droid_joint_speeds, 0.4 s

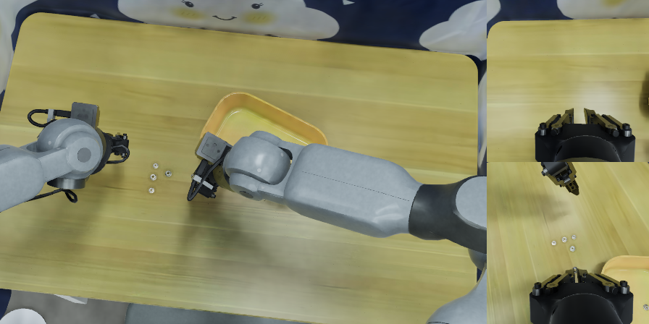R joints 16 65 -79 92 78 -42 2, 458 90 82, 15 40 -90, 95 -30 2, 8. L joints -16 -34 78 -99 -121 22 -46, 514 251 92, 42 -1 -91, 0 -100 0, 20. Camera 114 -41 1333, 29 3 -96, 11 -99 0

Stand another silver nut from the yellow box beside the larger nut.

[-0.06, 0.26, -0.13, -0.05, 0.45, 0.16, 0.54, 0.97, 0.00, 0.00, 0.00, 0.00, 0.00, 0.00, 0.00, 0.77]
